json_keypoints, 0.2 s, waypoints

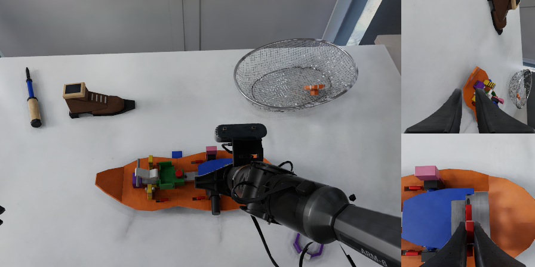R 363 -85 79, 52 3 -86, 2 -100 -1, 6. L 263 297 172, 65 -37 -67, 58 -33 74, 15. Camera 83 -6 643, 56 -2 -83, -3 -100 0
{"right": {"points": [301.1, -88.5, 181.4, 362.7, -72.2, 78.9, 363.4, -98.7, 78.5]}, "left": {"points": [185.3, 340.5, 252.5, 273.1, 290.8, 185.2, 252.9, 302.5, 159.2]}}

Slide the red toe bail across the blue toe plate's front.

{"right": {"points": [311.6, -89.9, 185.4, 373.7, -77.4, 83.0, 374.0, -97.4, 82.7]}, "left": {"points": [185.3, 340.3, 252.4, 273.2, 290.6, 185.3, 252.8, 302.3, 159.1]}}
